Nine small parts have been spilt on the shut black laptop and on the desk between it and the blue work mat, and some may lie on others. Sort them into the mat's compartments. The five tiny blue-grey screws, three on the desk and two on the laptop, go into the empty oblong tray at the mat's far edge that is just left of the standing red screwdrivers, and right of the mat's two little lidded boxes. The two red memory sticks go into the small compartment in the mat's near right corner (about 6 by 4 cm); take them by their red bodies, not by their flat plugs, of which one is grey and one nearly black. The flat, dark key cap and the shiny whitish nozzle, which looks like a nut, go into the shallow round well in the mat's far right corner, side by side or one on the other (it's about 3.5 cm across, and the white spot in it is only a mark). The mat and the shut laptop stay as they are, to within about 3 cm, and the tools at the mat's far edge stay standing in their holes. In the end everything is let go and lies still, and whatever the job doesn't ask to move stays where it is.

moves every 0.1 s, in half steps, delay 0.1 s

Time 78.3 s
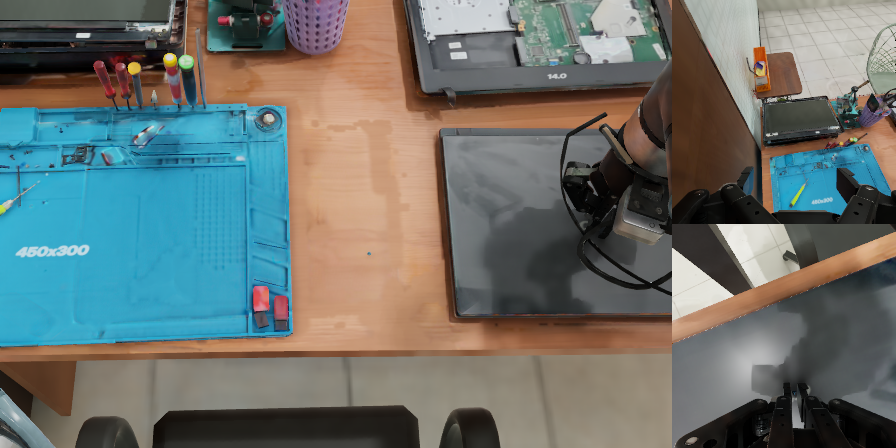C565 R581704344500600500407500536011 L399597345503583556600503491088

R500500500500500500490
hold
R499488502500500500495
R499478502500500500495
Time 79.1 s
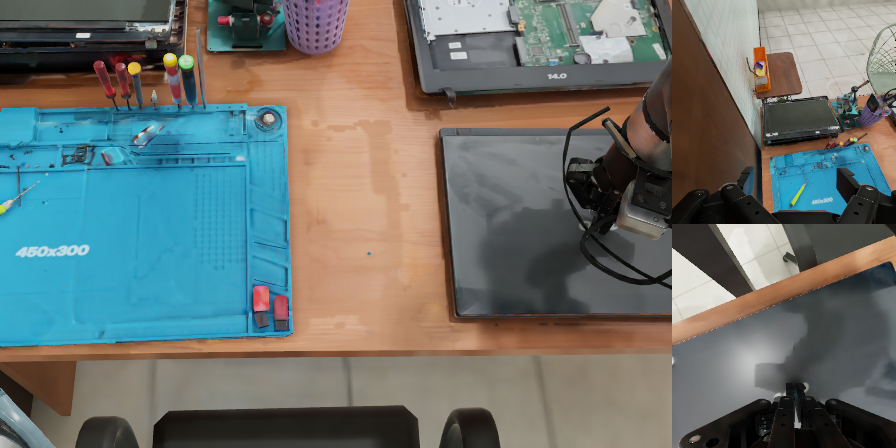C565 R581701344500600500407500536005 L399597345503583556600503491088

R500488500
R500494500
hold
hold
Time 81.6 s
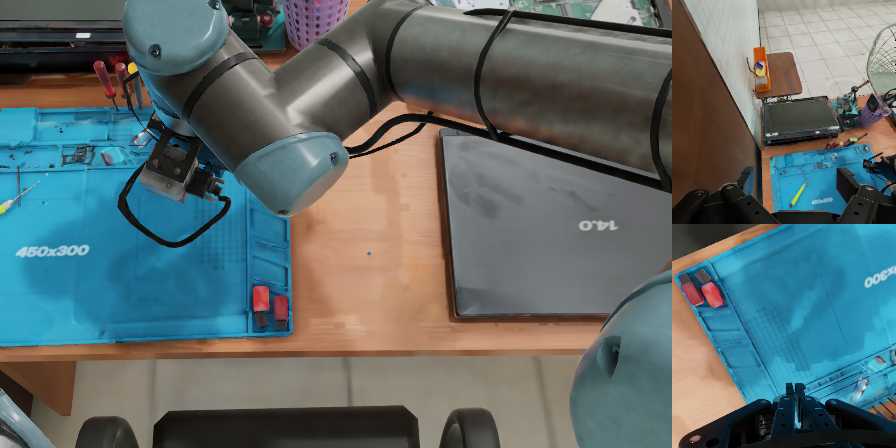C565 R471696358499598518407493537005 L399597345503583556600503491088

R267508541
R295516570
R323522593
R371542593
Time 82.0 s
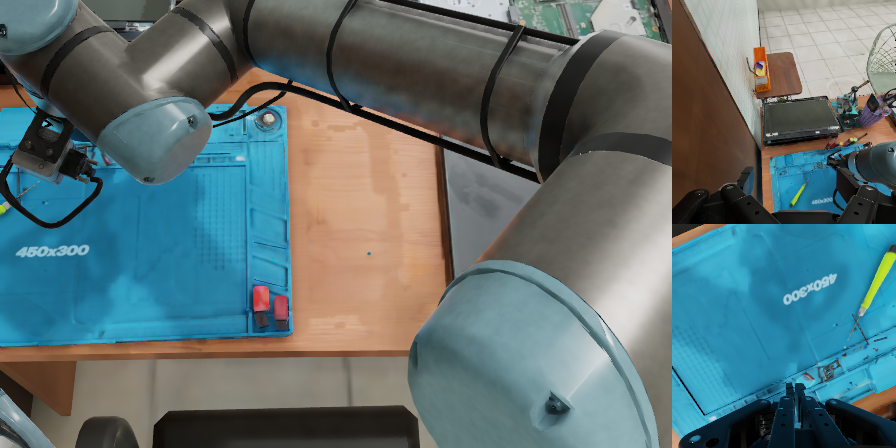C565 R443696364499598519408492537005 L399597345503583556600503491088

R408558587
R444562561
R469560542
R485546524
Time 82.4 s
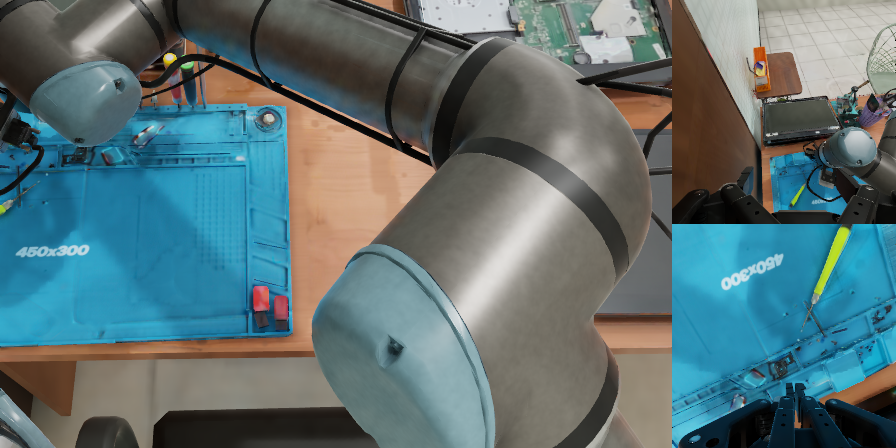C565 R430701374499598519408492537005 L399597345503583556600503491088

R495532513
R498520508
R500512504
R501510503
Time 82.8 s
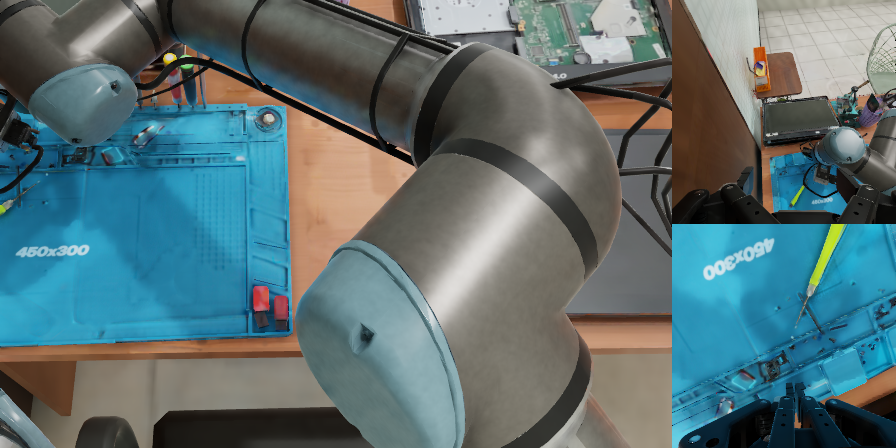C565 R429705376499598519408492537005 L399597345503583556600503491088

R501508503
R501506503
R501504503
hold
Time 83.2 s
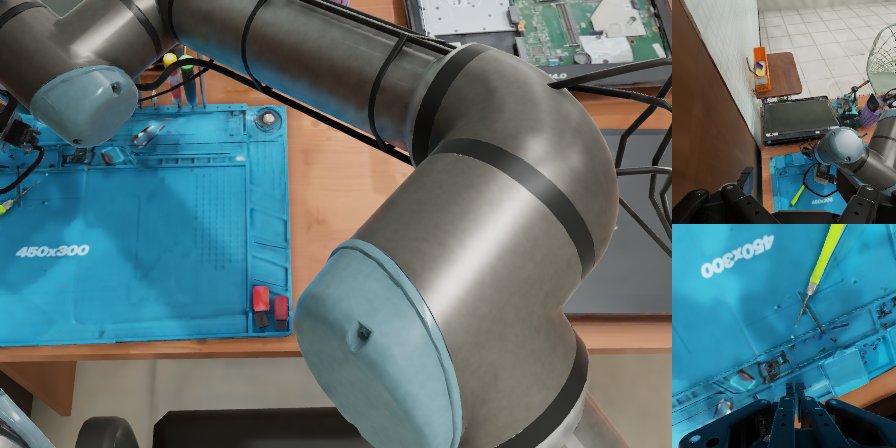C565 R429706376499598519408492537005 L399597345503583556600503491088

hold
hold
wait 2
R499498497501500498514
R501498498501500498509
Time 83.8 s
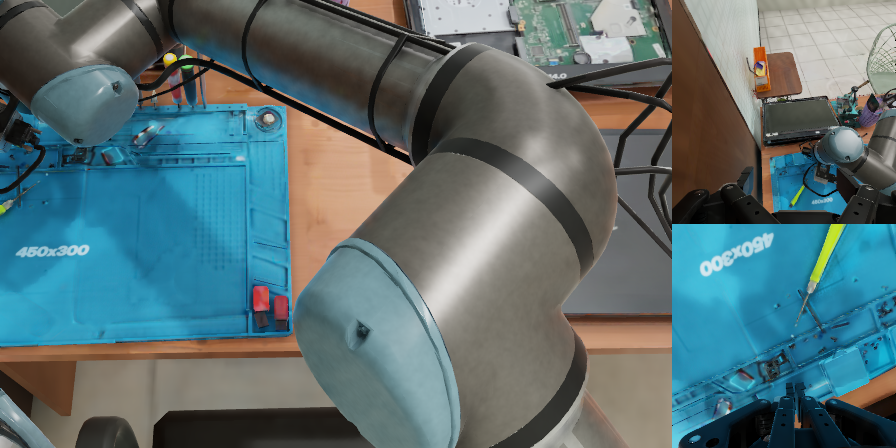C565 R429706376499598519408492537005 L399597345503583556600503491088

R501498498501500498509
R499498497500500500509
R501484494
R503470490
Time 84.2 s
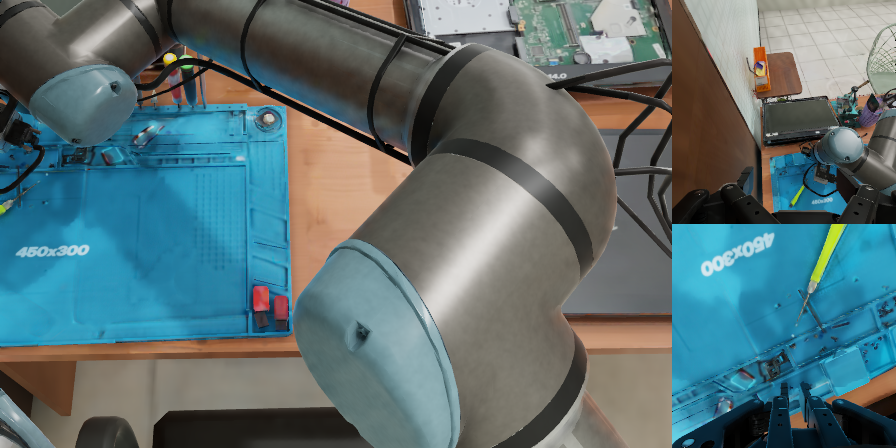C565 R429706376500598519408493537015 L399597345503583556600503491088

R526462455
R547458418
R593468395
R630478383
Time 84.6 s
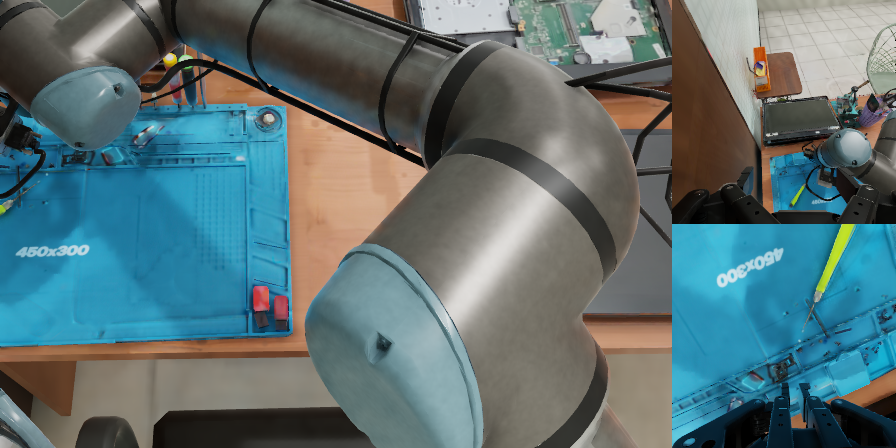C565 R431702372500598519408493537014 L399597345503583556600503491088

R669486391
R695492403497502501500
R712496416491504500500
R720496423486508502500
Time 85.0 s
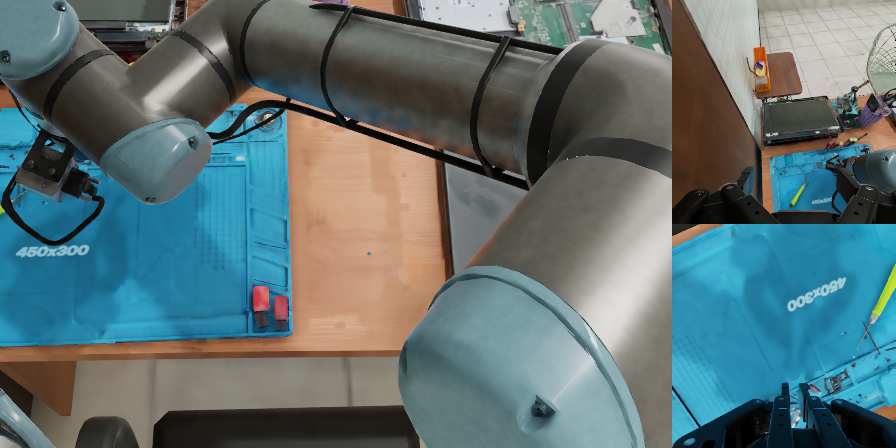C565 R449700359500598518408493538014 L399597345503583556600503491088

R725498427481510502500
R726498430477514501500
R726498430474514502500
R724500429474514502500
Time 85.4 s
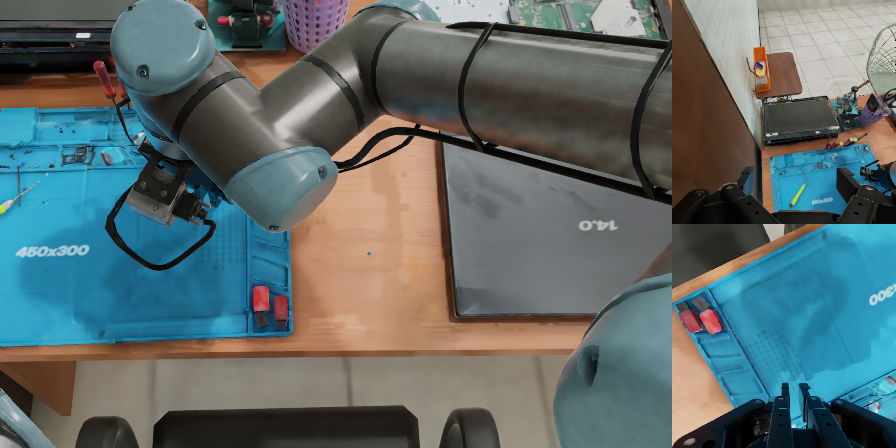C565 R476700350500599511409496542014 L399597345503583556600503491088

R712504434478512502500
R699508437484510501500
R667520447490506502500
R640530455495504502500
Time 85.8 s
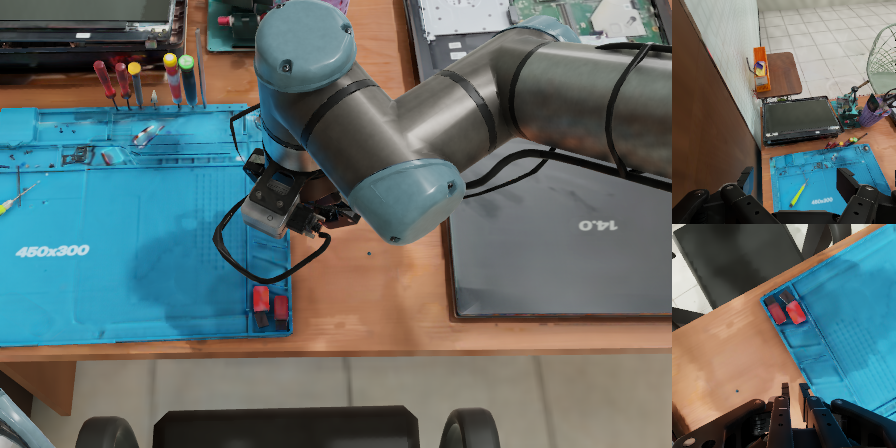C565 R501700342500600502412500547014 L399597345503583556600503491088

R600534468
R565536479
R538528488
R521518495
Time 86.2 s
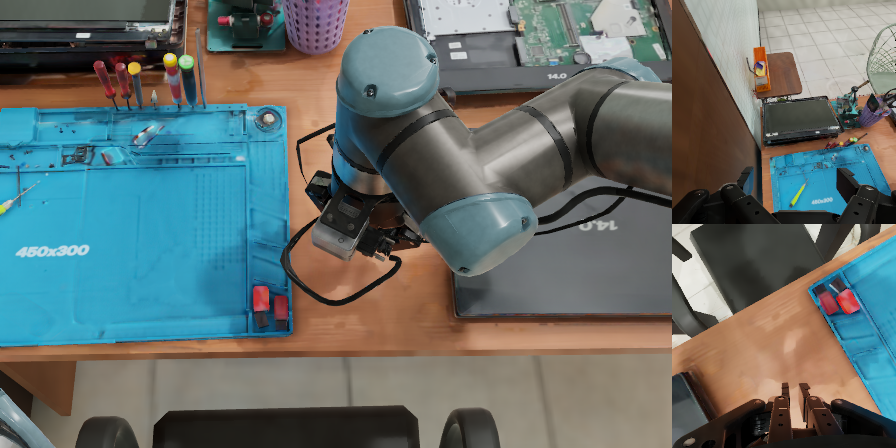C565 R515704338500600500412500548014 L399597345503583556600503491088

R511510497
R505506498
R503504499
hold
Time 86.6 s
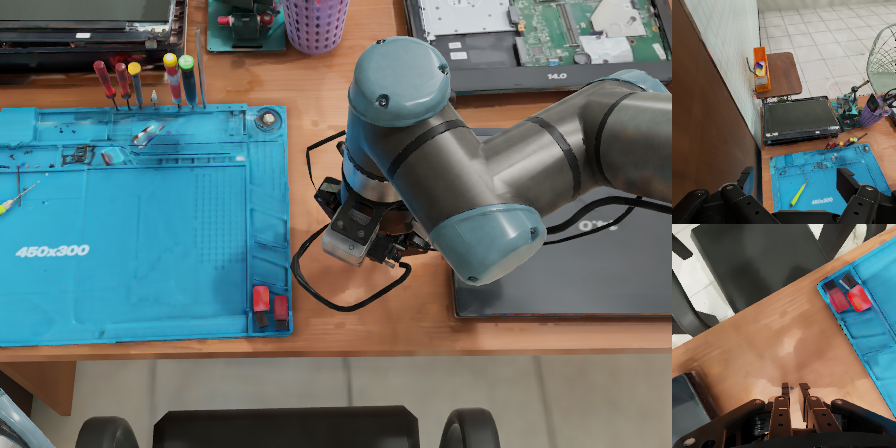C565 R517706337500600500412500548014 L399597345503583556600503491088

hold
hold
R500508500
R500514500
R500516500
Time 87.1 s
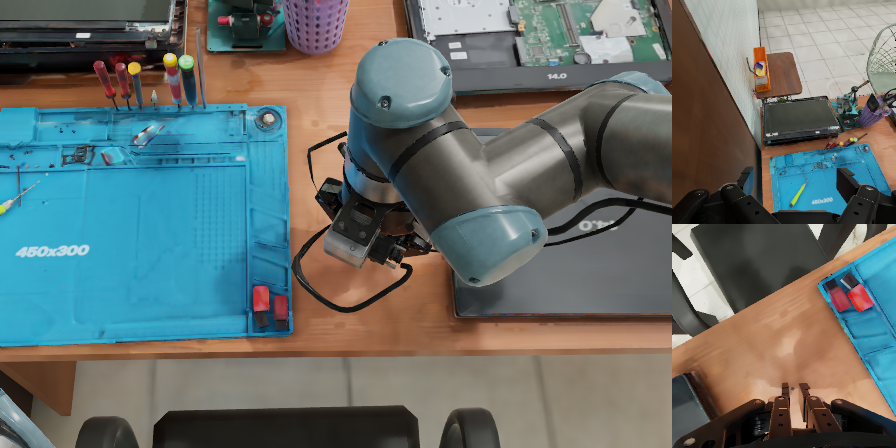C565 R517706337500600500412500548014 L399597345503583556600503491088

R500518500
R500514500
R500508500
R500504500
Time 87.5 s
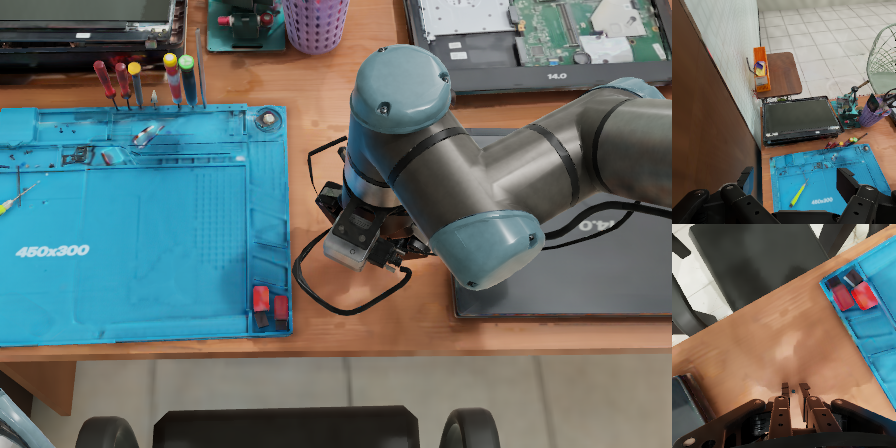C565 R517708337500600500412500548014 L399597345503583556600503491088

hold
hold
R500500500
R500502500
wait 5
R500500500500500500486
R500500500500500500486
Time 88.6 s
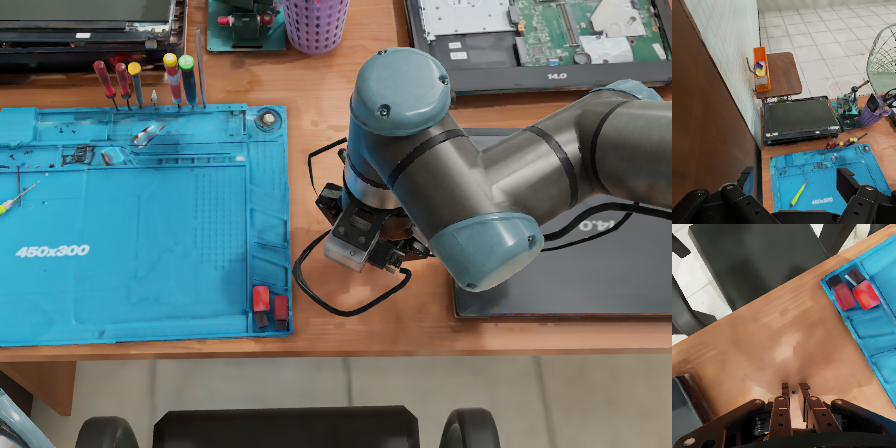C565 R517709337500600500412500548014 L399597345503583556600503491088

R500500500500500500486
hold
R500490500500500500495
R500480500
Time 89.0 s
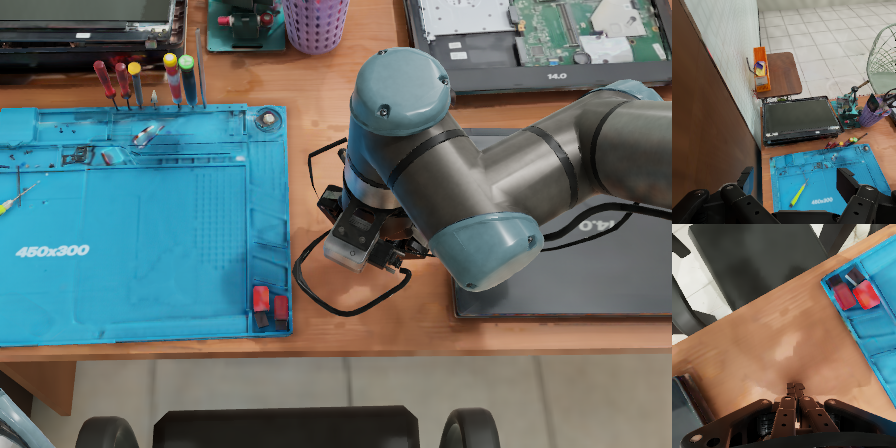C565 R517709337500600500412500548003 L399597345503583556600503491088

R500470500
R499460502
R499466502
R499476502
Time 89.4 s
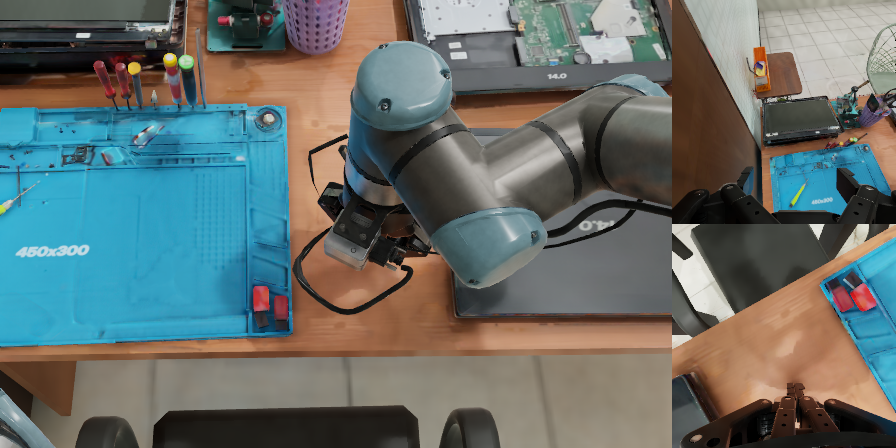C565 R517706337500600500412500548003 L399597345503583556600503491088

R499484502
R499490502
R497494501
R499494502
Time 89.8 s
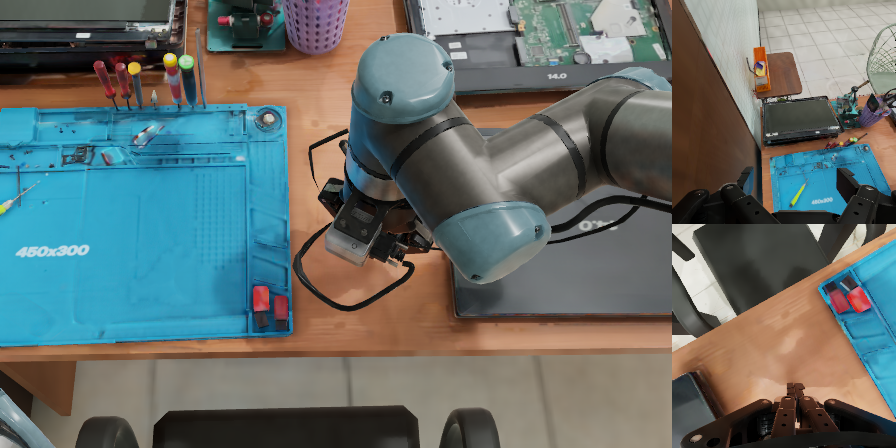C565 R517704337500600500412500548003 L399597345503583556600503491088

R499496502
hold
hold
hold
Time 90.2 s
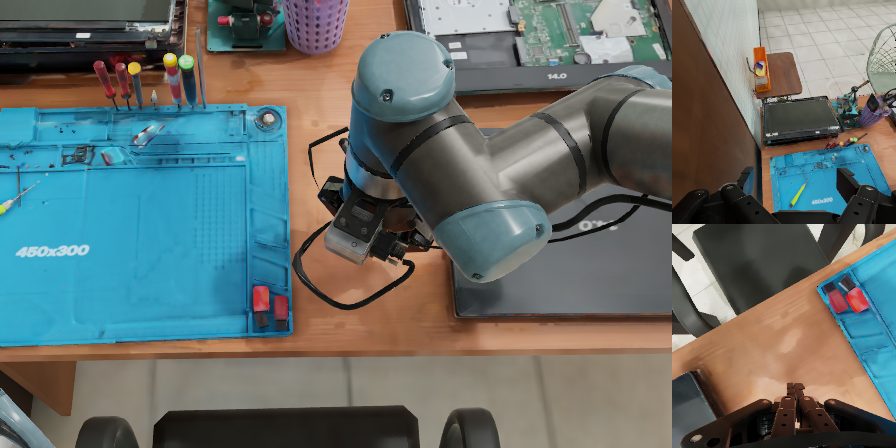C565 R517704337500600500412500548003 L399597345503583556600503491088

R487494504
R476486508
R435480521
R400476532503498499497
R358482544507496499497
R325488551512494499497
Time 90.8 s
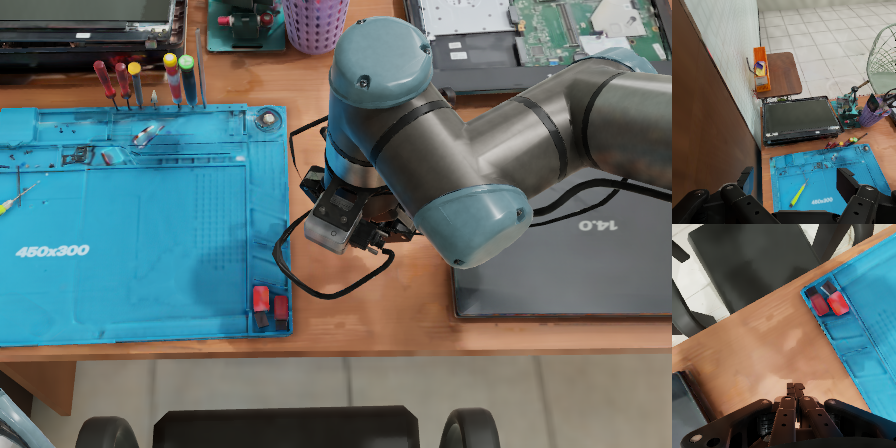C565 R510701340499600501412499548003 L399597345503583556600503491088

R302494555516490499497
R289498560519488498497
R282502560521488499497
R279504561522486498497
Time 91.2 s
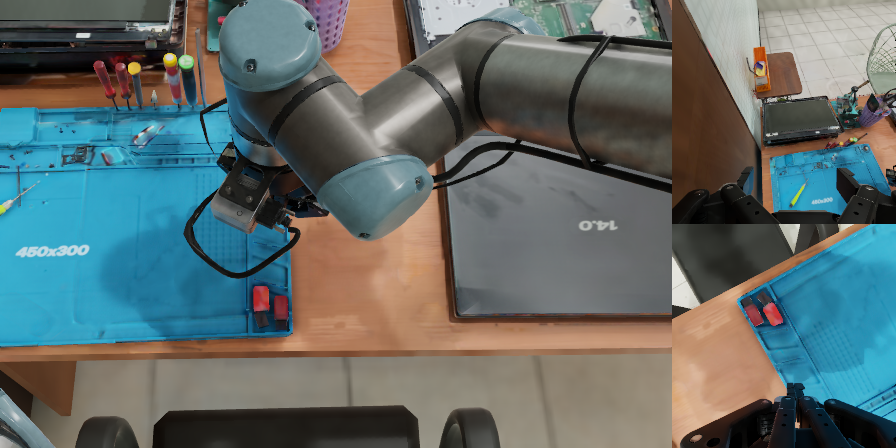C565 R488700347500600507410497544003 L399597345503583556600503491088

R279506561521488499497
R277506560519488498497
R283506568514492498497
R288506575510494498497
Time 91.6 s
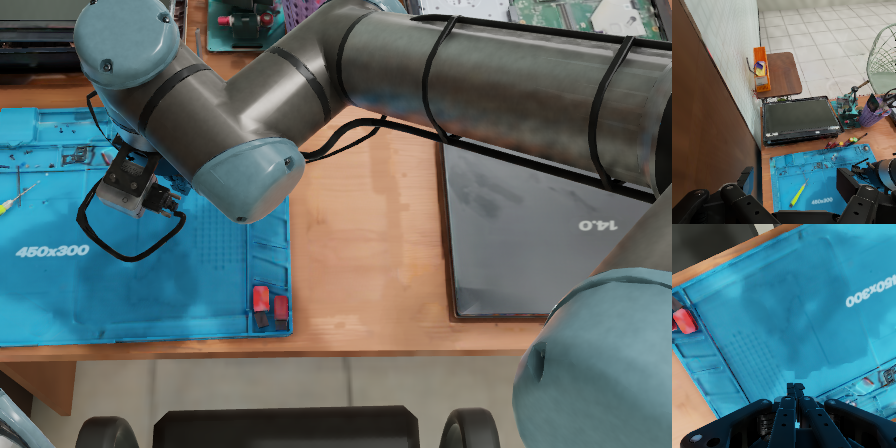C565 R462699355499599515408493539003 L399597345503583556600503491088

R318508595505496498497
R348508611
R389524609
R423536602
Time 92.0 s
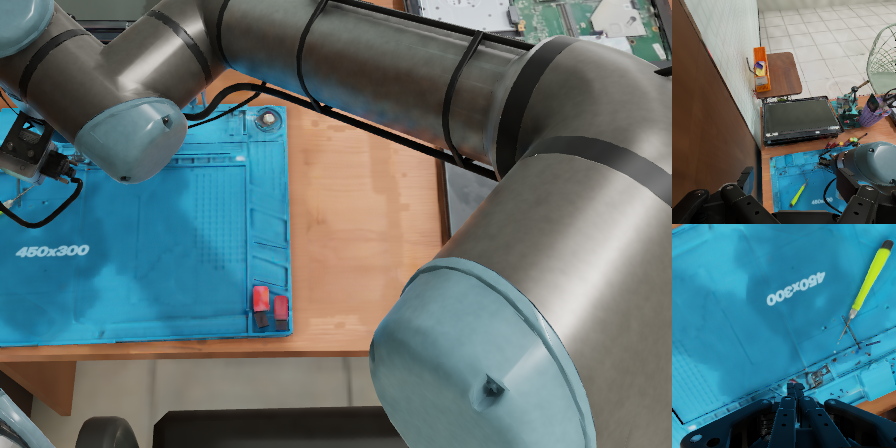C565 R439699366500598519407492537003 L399597345503583556600503491088

R454544575
R476546551
R488538528
R495528513
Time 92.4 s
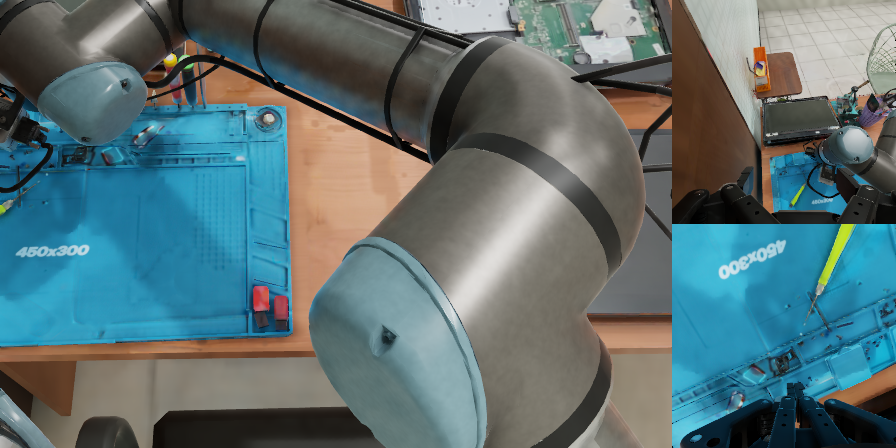C565 R431703375500598519407493537003 L399597345503583556600503491088

R499518506
R500512504
R501508503
R501504503
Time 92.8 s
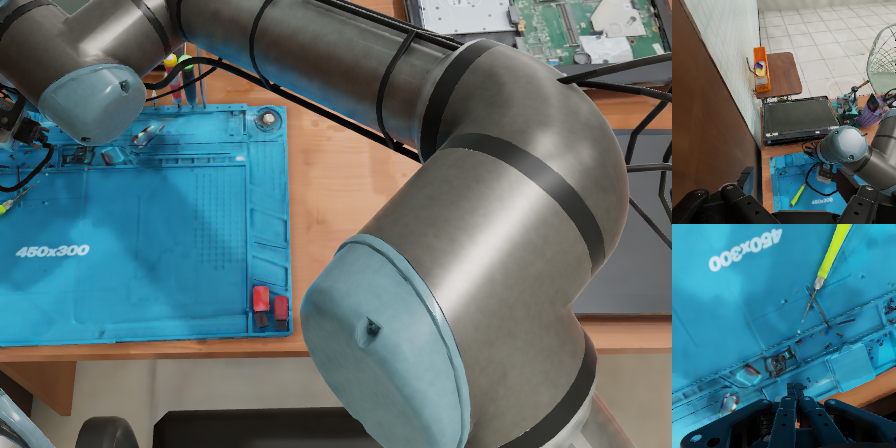C565 R431706377500598519407493537003 L399597345503583556600503491088

hold
hold
hold
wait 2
R501498498500500500514
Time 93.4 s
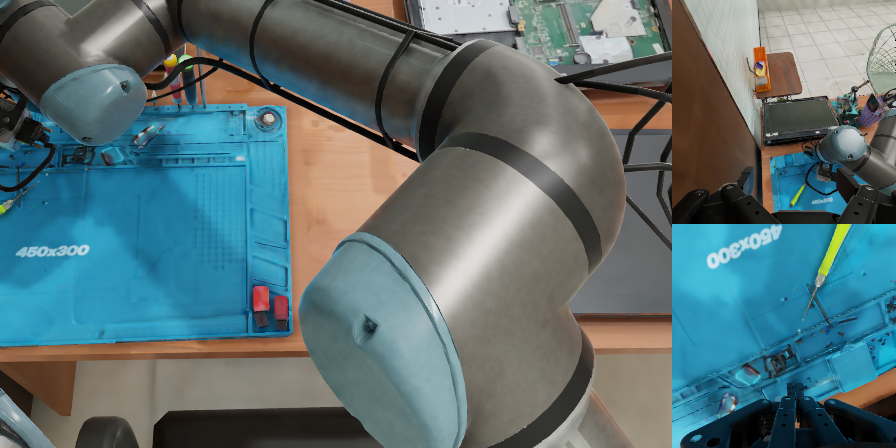C565 R431706377500598519407493537003 L399597345503583556600503491088

R501498498502500501508
R501496498502500501508
R501494498502500501508
R499480497
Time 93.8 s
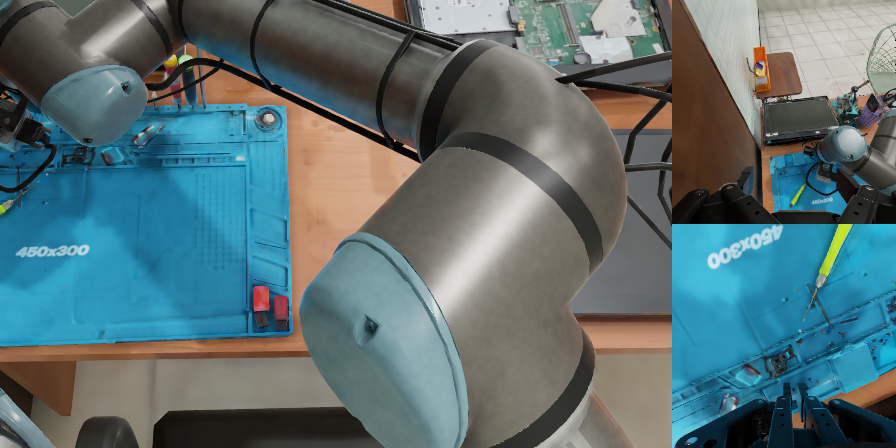C565 R431706377500598519407493537012 L399597345503583556600503491088

R499466497
R498426490
R498388486
R513346484492496498540
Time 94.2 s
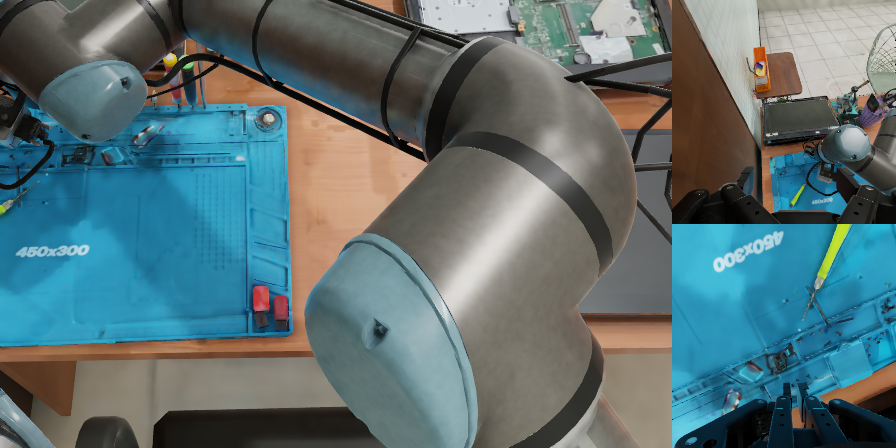C565 R431702376500598519407492537011 L399597345503583556600503491088

R527318482486490497540
R557322485474482498540
R584334490468474497540
R598368494468476497540
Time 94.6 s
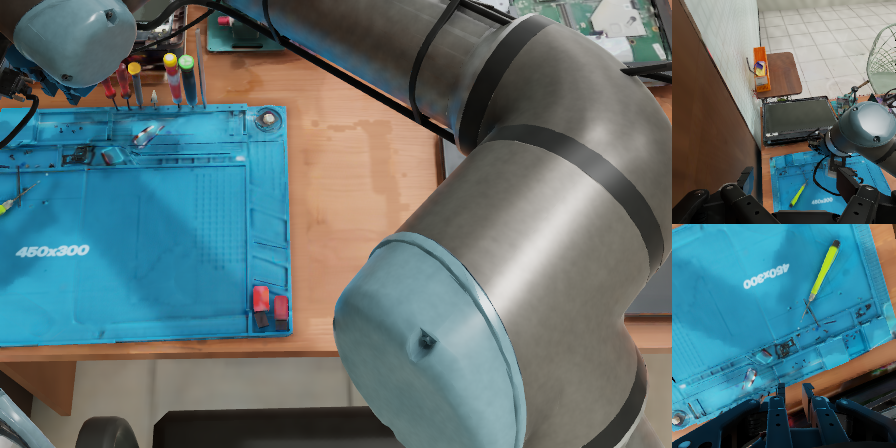C565 R434683374500599514406495534030 L399597345503583556600503491088

R603398497471478499540
R586430499480484499537
R569452502487490500537
R546474502493494501529
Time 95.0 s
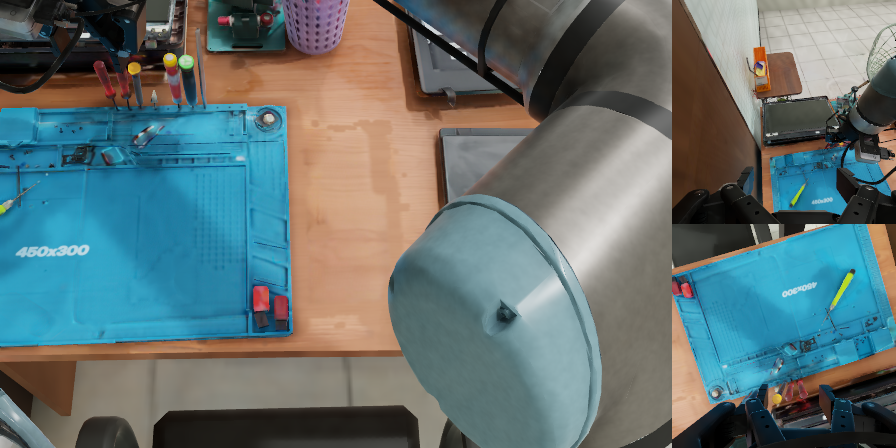C565 R445669374500600502403500525065 L399597345503583556600503491088

R529486501496498500516
R515494501
R507498499
hold
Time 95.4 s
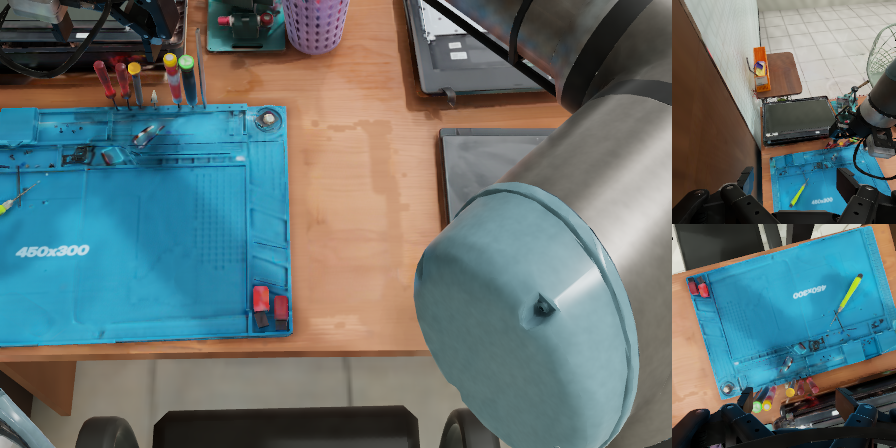C565 R450667374500600500403500524088 L399597345503583556600503491088

hold
hold
hold
hold
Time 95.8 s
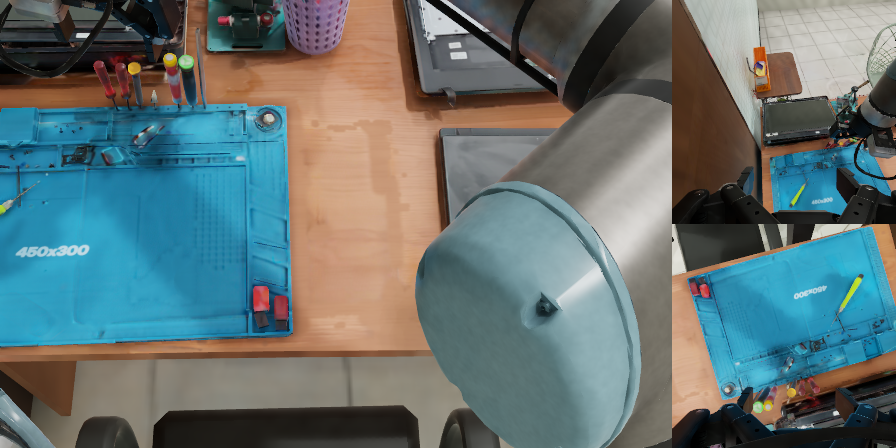C565 R450667374500600500403500524088 L399597345503583556600503491088

hold
hold
hold
hold
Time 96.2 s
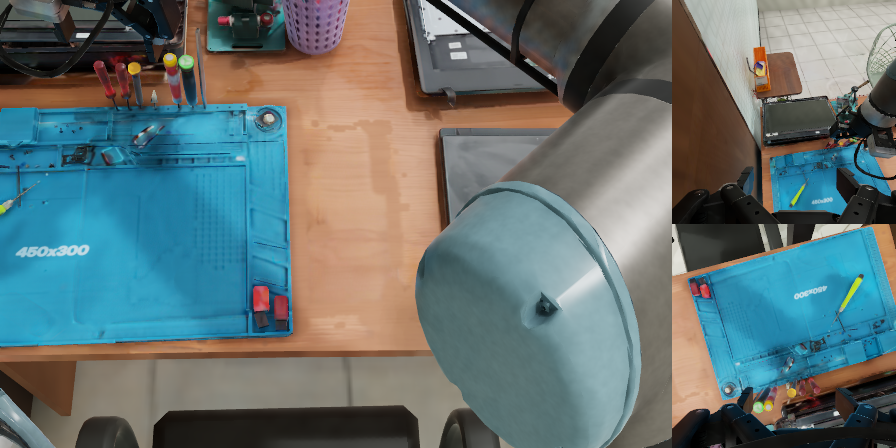C565 R450667374500600500403500524088 L399597345503583556600503491088

hold
hold
hold
hold
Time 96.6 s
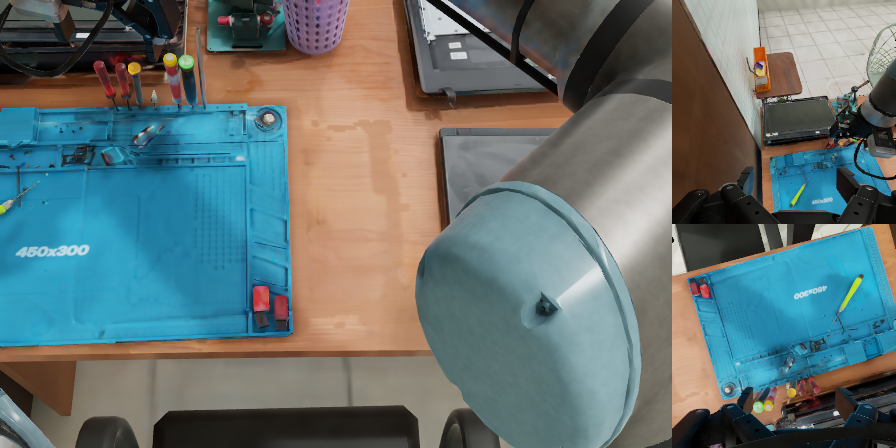C565 R450667374500600500403500524088 L399597345503583556600503491088

done
